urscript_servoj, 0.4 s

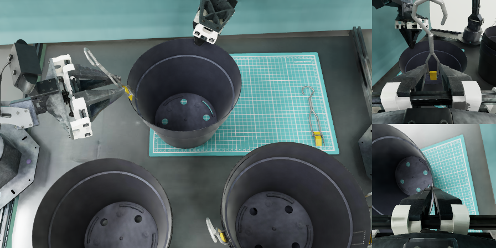R joints -34 21 -13 19 67 -21, 231 -8 176, -10 38 -92, 94 -26 -21, 1. L joints -2 -38 67 127 29 -136, 69 154 241, 36 -92 -18, -93 -37 2, 23. Camera -275 16 767, 45 1 -89, -1 -100 -2
servoj([-0.5907, 0.3598, -0.2244, 0.3321, 1.1724, -0.3679]) # right
rq_move(249) # right
servoj([-0.0413, -0.6562, 1.1639, 2.2131, 0.5050, -2.3790]) # left
rq_move(151) # left

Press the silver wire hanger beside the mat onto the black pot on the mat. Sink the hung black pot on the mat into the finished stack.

rq_move(255) # right
servoj([-0.0265, -0.6428, 1.2019, 2.3071, 0.5154, -2.4726]) # left
rq_move(255) # left
